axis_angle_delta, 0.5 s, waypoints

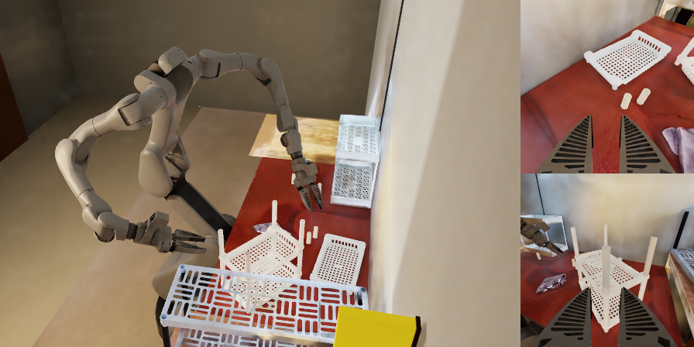R 272 -386 249, 80 45 -39, 49 -87 0, 50. L 571 151 96, 50 -40 -77, -62 -78 1, 47. Camera 886 -1467 1398, -28 78 -56, 94 34 0

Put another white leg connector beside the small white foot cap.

right position: 0.0 0.0 0.0; rotation: 0.36 0.67 0.65 0.1; gripper: 5.0
left position: -4.0 19.8 -0.2; rotation: 0.02 -0.03 1.00 17.1; gripper: 4.8
